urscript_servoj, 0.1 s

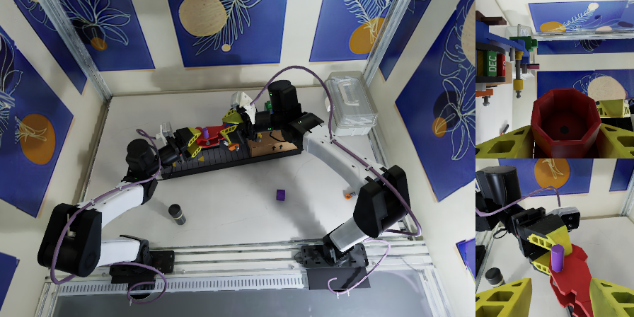R joints 31 85 73 -12 -50 -19, 299 18 324, 12 96 -27, 99 -13 0, 40. L joints -15 72 27 45 40 -90, 317 105 251, 56 -83 0, 1 1 100, 40. Camera -196 -23 941, 53 1 -85, -3 -100 -3
servoj([0.5355, 1.4842, 1.2823, -0.2043, -0.8709, -0.3292]) # right
rq_move(144) # right
servoj([-0.2624, 1.2618, 0.4754, 0.7914, 0.7044, -1.5645]) # left
rq_move(145) # left

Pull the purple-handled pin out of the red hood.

servoj([0.5340, 1.4816, 1.2637, -0.1990, -0.8794, -0.3295]) # right
rq_move(145) # right
servoj([-0.2624, 1.2618, 0.4754, 0.7889, 0.7044, -1.5646]) # left
rq_move(178) # left
